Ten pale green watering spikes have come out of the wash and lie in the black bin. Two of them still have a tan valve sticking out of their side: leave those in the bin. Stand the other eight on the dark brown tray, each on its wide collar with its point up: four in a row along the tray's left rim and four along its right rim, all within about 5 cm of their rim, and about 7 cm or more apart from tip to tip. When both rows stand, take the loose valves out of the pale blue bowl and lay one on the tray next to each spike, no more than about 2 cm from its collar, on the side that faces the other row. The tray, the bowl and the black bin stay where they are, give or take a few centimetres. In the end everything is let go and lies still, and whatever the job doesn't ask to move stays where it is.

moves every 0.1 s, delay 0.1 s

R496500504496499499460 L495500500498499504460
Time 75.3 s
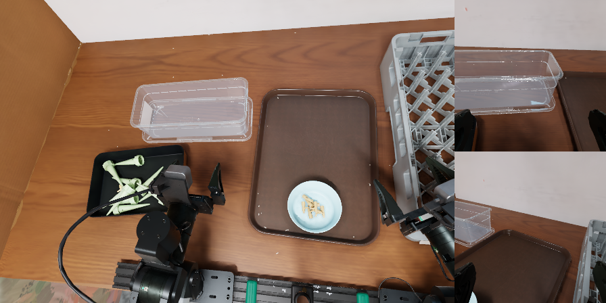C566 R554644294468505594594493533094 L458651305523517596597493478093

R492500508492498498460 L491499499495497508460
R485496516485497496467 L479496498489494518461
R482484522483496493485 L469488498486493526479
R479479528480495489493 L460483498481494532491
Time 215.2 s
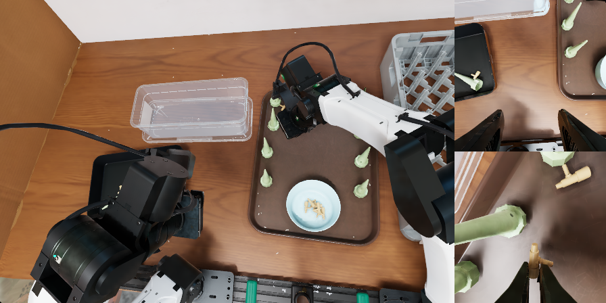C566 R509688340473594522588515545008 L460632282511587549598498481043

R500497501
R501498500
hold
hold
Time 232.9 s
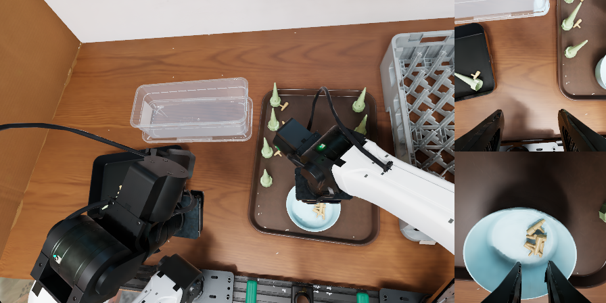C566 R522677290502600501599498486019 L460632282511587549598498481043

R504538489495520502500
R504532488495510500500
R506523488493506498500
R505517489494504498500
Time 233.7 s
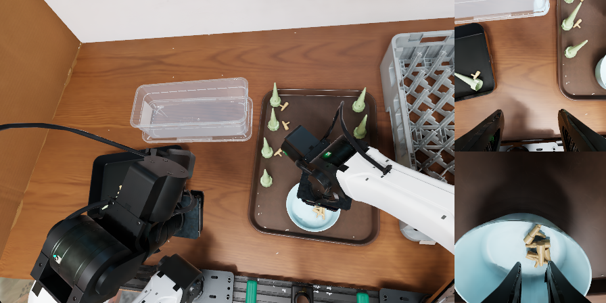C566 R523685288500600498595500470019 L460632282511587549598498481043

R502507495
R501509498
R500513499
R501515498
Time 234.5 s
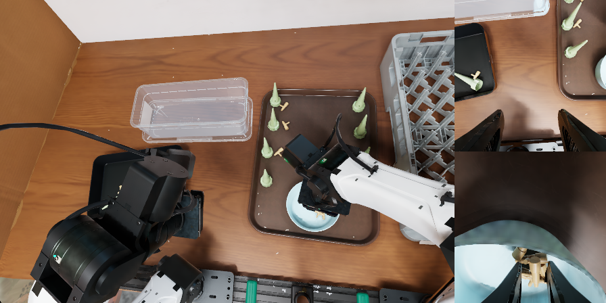C566 R523691287500600496595499469019 L460632282511587549598498481043

hold
R500501499500500499487
R500501499500500499487
R500501499500500499495
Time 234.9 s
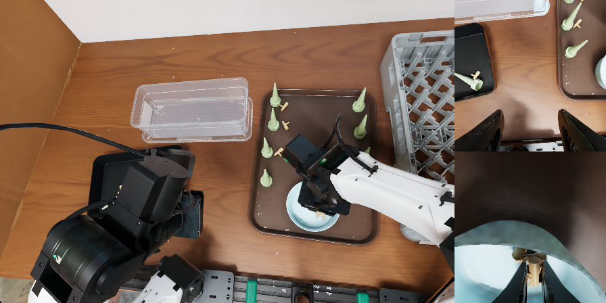C566 R523691287500600496595499469007 L460632282511587549598498481043

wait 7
R498491505501500501500
R495481509503500502500
R492464512502500502500
R489449516502499502500
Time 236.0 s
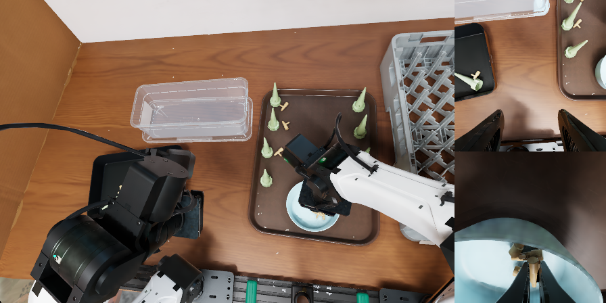C566 R524689286502600494595496468007 L460632282511587549598498481043

R477450530497510506500
R468459540492520510500
R461480547486530513500
R459494545481535514500
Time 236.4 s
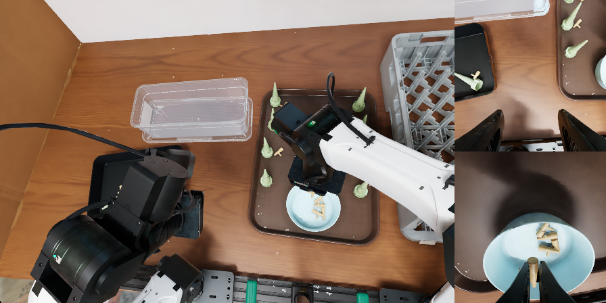C566 R518677297499599486589495455007 L460632282511587549598498481043

R458508537481534514500
R458517530482533513500
R466520513487523510500
R474521502492514508500
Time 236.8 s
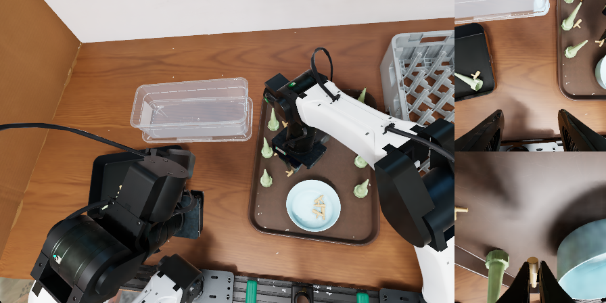C566 R507686307484594470571489430007 L460632282511587549598498481043

R482508499497507507500
R490500497498504505500
R493497497498502503500
R494496498499501503500
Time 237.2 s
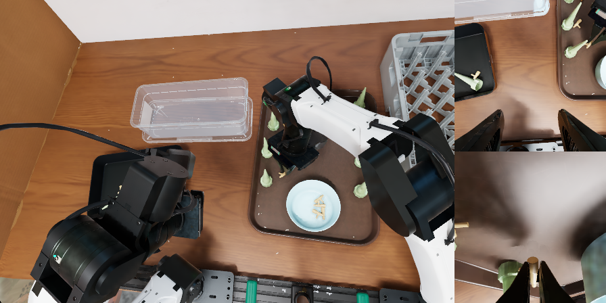C566 R505689308480593470566490426007 L460632282511587549598498481043

R494496498499501503500
R494496499499500503500
R495497499
R496497500
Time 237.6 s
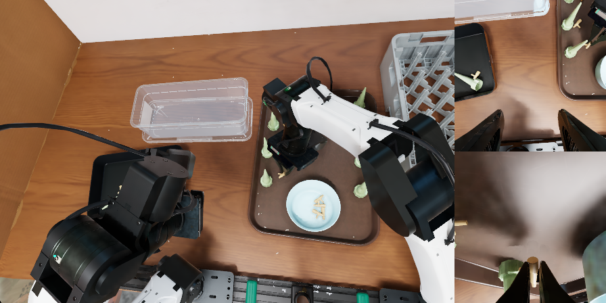C566 R504688307478592469566490425007 L460632282511587549598498481043

R497497500
R498498501
R498498501
R499498502
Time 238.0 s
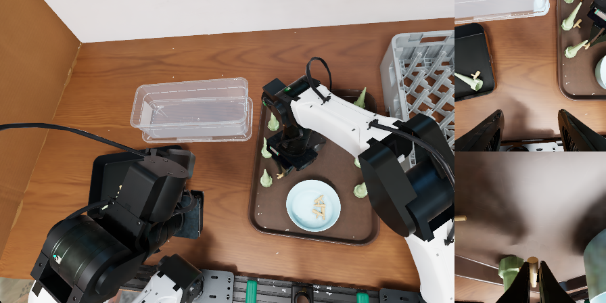C566 R503688307477592468566491426007 L460632282511587549598498481043

R499498502
R499498502
R499499502
R499499502
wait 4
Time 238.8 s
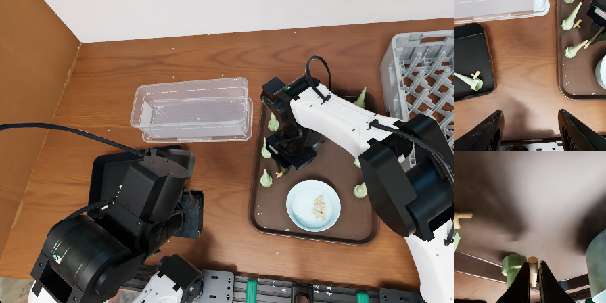C566 R503688307477592469566492425007 L460632282511587549598498481043

R499508494
R498515489
R499517485
R502514484497501498500
R503507491
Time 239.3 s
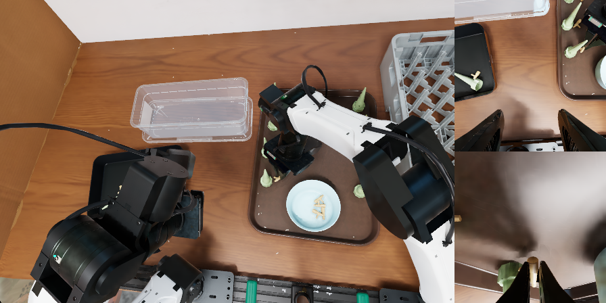C566 R501692306477592470568493427007 L460632282511587549598498481043

R504504493
R504502494
R504502495
R504502494
R504502494
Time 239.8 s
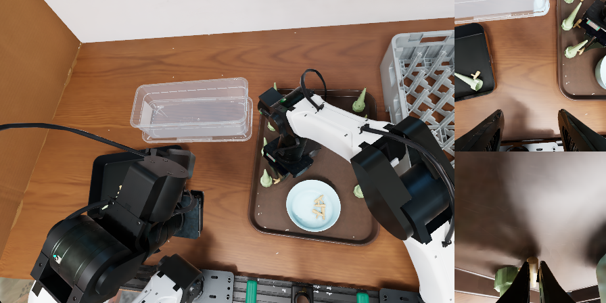C566 R501693305477592470567493426007 L460632282511587549598498481043

R504501495499501499512
R504501495499501499512
R503500497499501499508
R501497501
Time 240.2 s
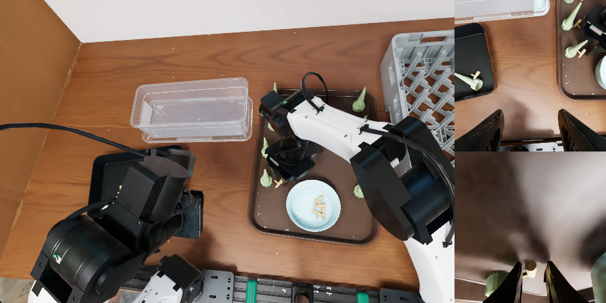C566 R502694303477592468566491426018 L460632282511587549598498481043

R500497501
R500497501
R502486509503501502500
R503474517505502503500
R506455522504501502500
R510439527502499501500
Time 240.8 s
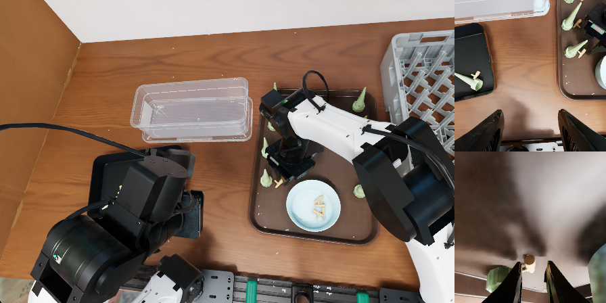C566 R503689304478592467565489425018 L460632282511587549598498481043

R509444522508485502500
R508459511514470504500
R510476495515458502500
R509478488517451502500
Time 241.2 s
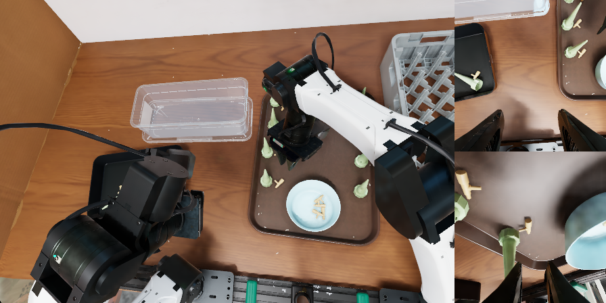C566 R506675307482593468577494437018 L460632282511587549598498481043

R508479482518446502500
R511482478517445500500
R513487479515444499500
R514491481514444497500
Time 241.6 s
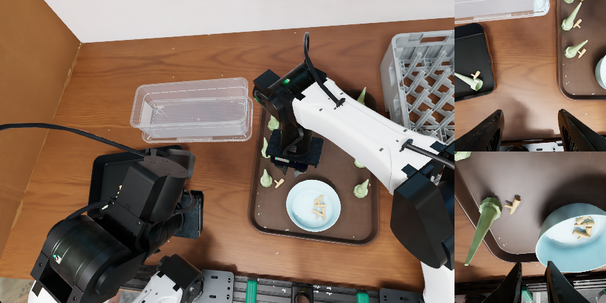C566 R508669299494597476599502483018 L460632282511587549598498481043

R514495481513444497500
R513497480513444496500
R513499479512444495500
R513500479511443494500
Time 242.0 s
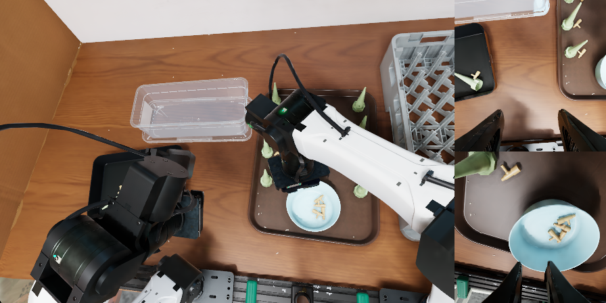C566 R511668290506599487593499536018 L460632282511587549598498481043

R513503483510444493500
R513506486509444492500
R515518494506461493500
R517529501502478493500
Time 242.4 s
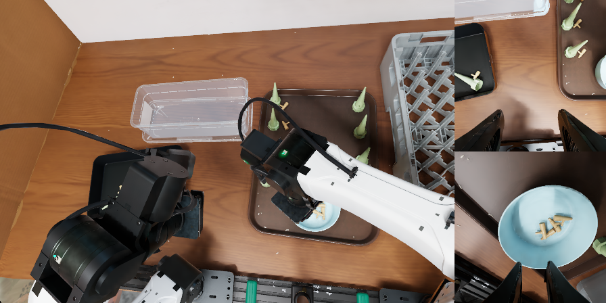C566 R513671283513599500563492577018 L460632282511587549598498481043

R514522504501490494500
R509511504500494496500
R504505505500496497500
R503504505500497498500
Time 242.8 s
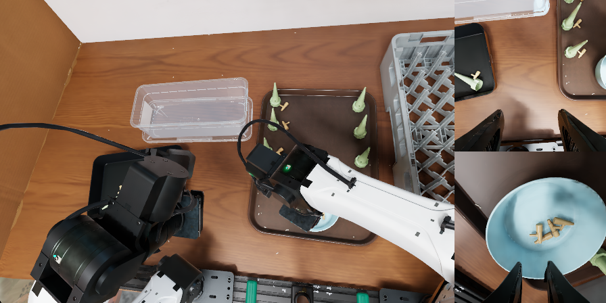C566 R516676282515599501557490582018 L460632282511587549598498481043

R503504505500498498500
R503504505501498498500
R503504504
R502504503
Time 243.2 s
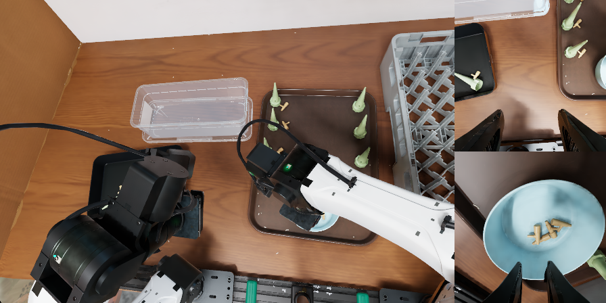C566 R516676283516599503556489582018 L460632282511587549598498481043

R502503501
R501502500
hold
hold
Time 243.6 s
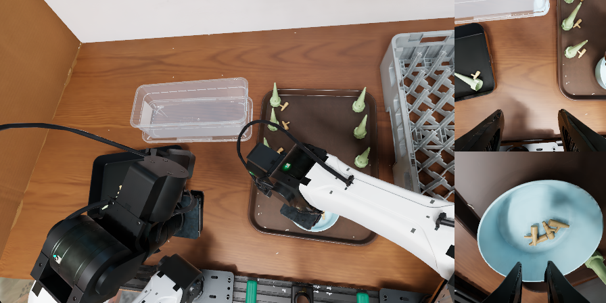C566 R517677283517598503555488583018 L460632282511587549598498481043

R502513500499499500500
R503525501499497501500
R506534500499497500500
R507536498498497499500
R506522497498498499500
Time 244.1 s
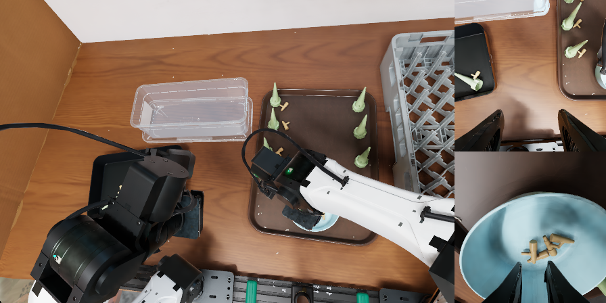C566 R518687284515599504553488584018 L460632282511587549598498481043

R504510497
hold
hold
R500506500
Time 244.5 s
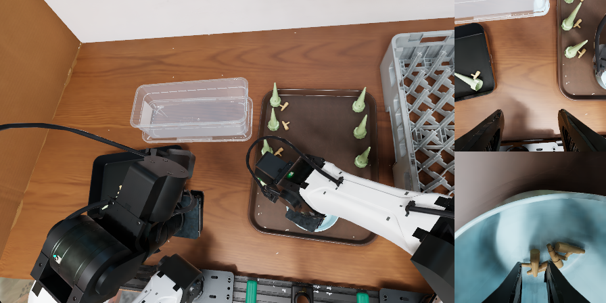C566 R519689284517599503552489584018 L460632282511587549598498481043

R501512500
R502514499
R503513498
R502507499
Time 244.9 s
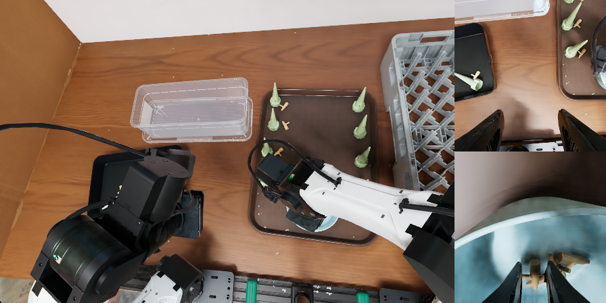C566 R519693284516599503552489584018 L460632282511587549598498481043

R501503499
R501503499
R501503499
R501503499499500500487
R501503499499500500487
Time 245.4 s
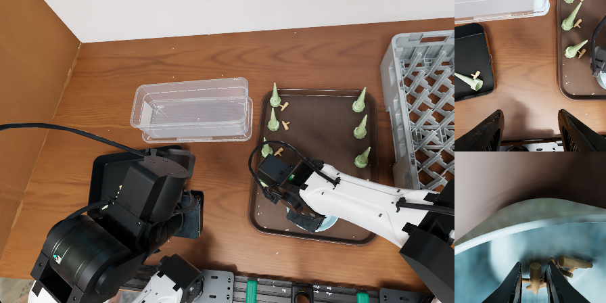C566 R519694284516599503552489585010 L460632282511587549598498481043

R502502499
R502502499
R502502499
R502502499
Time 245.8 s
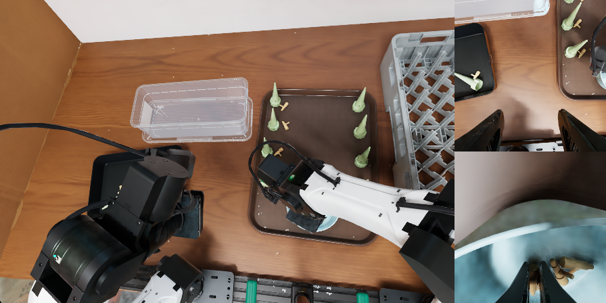C566 R519694284515599503552489585008 L460632282511587549598498481043

R496492502501500501500
R491482504503499502500
R489465505502500501500
R487447508
R491441530505492503500
R499441547507483504500
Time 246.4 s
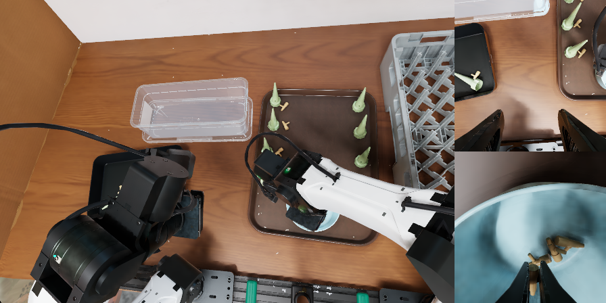C566 R519685285519598500551490586008 L460632282511587549598498481043

R511451563508474503500
R518460569508467501500
R522471570507462497500
R524480569506459493500
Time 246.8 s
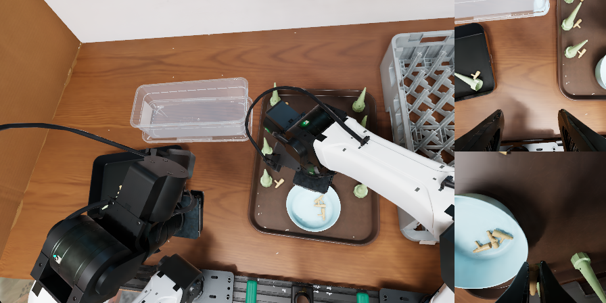C566 R525673306515598511531485594008 L460632282511587549598498481043

R525491569505459490500
R524495571505458489500
R524501571504459487500
R524505569503460485500
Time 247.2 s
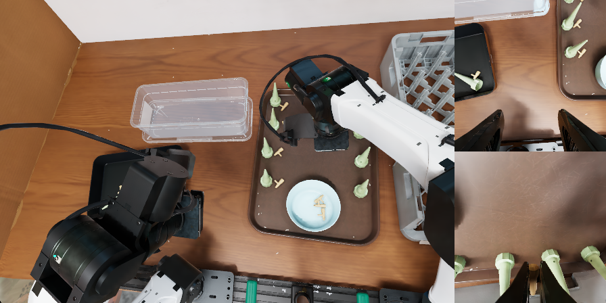C566 R535675329519596520494481598008 L460632282511587549598498481043

R523513565502463485500
R522518561502466485500
R517521545501475489500
R512521530501484493500
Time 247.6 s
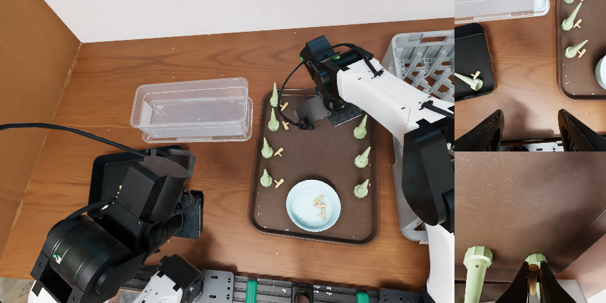C566 R544686348523594527462483591008 L460632282511587549598498481043

R503508517501491496500
R498497510502495498500
R496490508502497499500
R495488508503498500500
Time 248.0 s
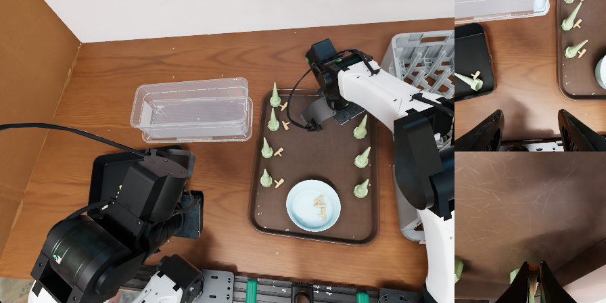C566 R546691350525593527456486589008 L460632282511587549598498481043

R495488508503498500500
R495489507503499500500
R496491505
R497494502
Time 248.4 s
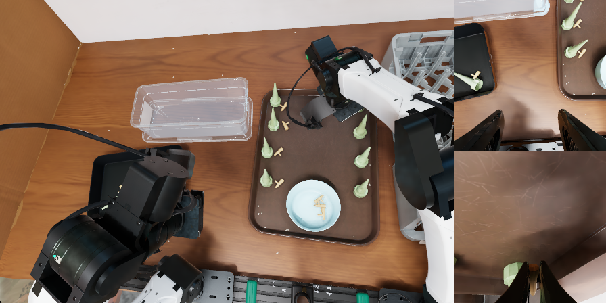C566 R546689352524593529455484588008 L460632282511587549598498481043

R498496501
R499497501
R499498500
hold
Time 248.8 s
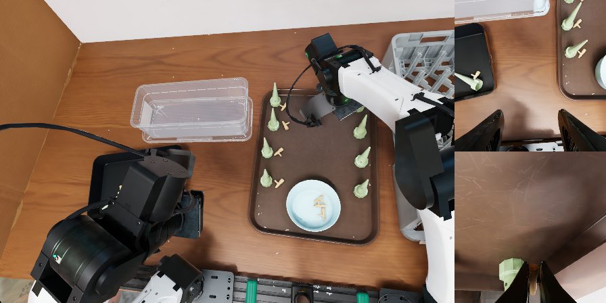C566 R545688352524592530455484588008 L460632282511587549598498481043

hold
R501507501
R503515503
R504519502
R505523500497500500500
R505521496496500499500
